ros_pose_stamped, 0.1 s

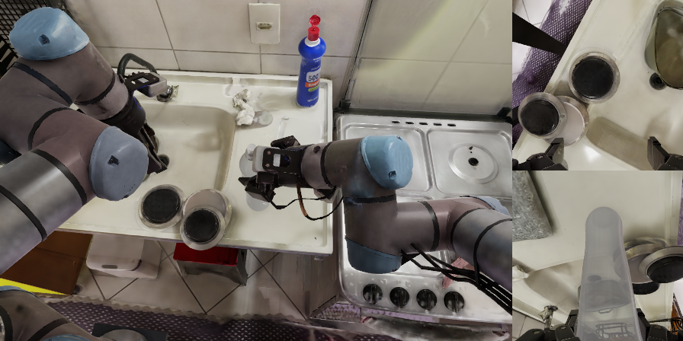R 399 77 245, 27 72 -64, -94 35 1, 61. L 404 272 279, 7 -12 -99, 87 49 0, 88. Camera 77 -1 835, 47 10 -88, 11 -99 -5
right_pose: {position: {x: 0.3986, y: 0.0767, z: 0.2451}, orientation: {x: -0.515, y: 0.746, z: 0.242, w: 0.345}}
right_gripper: {position: 0.0608}
left_pose: {position: {x: 0.4043, y: 0.2722, z: 0.2789}, orientation: {x: 0.502, y: 0.862, z: -0.033, w: 0.062}}
left_gripper: {position: 0.0876}

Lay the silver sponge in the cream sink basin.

right_pose: {position: {x: 0.3990, y: 0.0775, z: 0.2439}, orientation: {x: -0.516, y: 0.745, z: 0.242, w: 0.345}}
right_gripper: {position: 0.0213}
left_pose: {position: {x: 0.4044, y: 0.2722, z: 0.2790}, orientation: {x: 0.502, y: 0.862, z: -0.033, w: 0.062}}
